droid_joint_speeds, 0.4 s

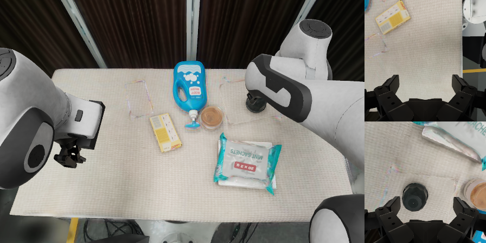R joints -6 20 6 -115 -1 134 110, 604 -238 159, 0 3 -100, -44 90 3, 85. L joints -1 -42 0 -153 0 113 45, 334 250 326, 3 1 -100, -100 1 -3, 85. Camera 184 -12 897, 37 5 -93, 13 -99 0

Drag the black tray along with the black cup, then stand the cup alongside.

[0.05, 0.18, -0.05, 0.17, 0.02, 0.00, 0.25, 0.00, 0.00, 0.00, 0.00, 0.00, 0.00, 0.00, 0.00, 0.00]
